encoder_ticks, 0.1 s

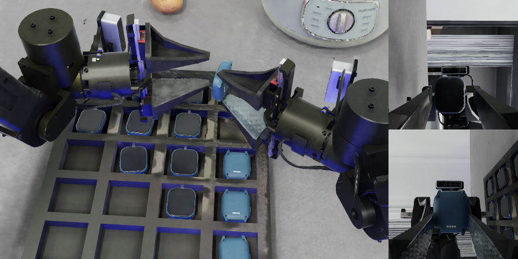R joints 27 111 44 65 -38 86, 378 2 156, 43 90 -4, -1 -4 -100, 38. L joints -13 118 51 68 61 -90, 397 39 159, 25 -97 1, 0 1 100, 49. Camera -34 -38 625, 58 11 -80, 19 -98 0
2351,3310,2551,2785,1615,3027,38,1898,3386,2631,2827,2739,1023,49

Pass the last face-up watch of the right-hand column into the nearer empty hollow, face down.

2342,3231,2603,2506,1608,2878,27,1957,3340,2538,2876,2777,1019,49
